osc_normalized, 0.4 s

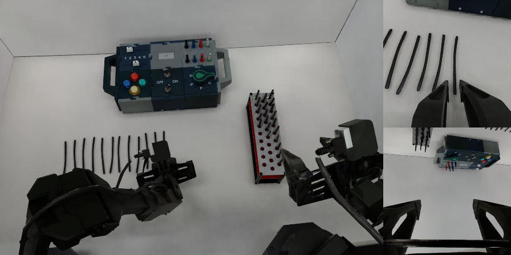R 168 -247 385, 79 22 -57, -23 97 6, 71. L 299 24 39, 73 7 -68, 12 -99 2, 13. Camera -31 -39 931, 43 -2 -90, -9 -100 -2

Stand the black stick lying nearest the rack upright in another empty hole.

[0.000, 0.000, 0.000, 0.000, 0.000, 0.000, -1.00, 0.012, 0.000, -0.054, 0.024, -0.008, -0.001, 0.60]
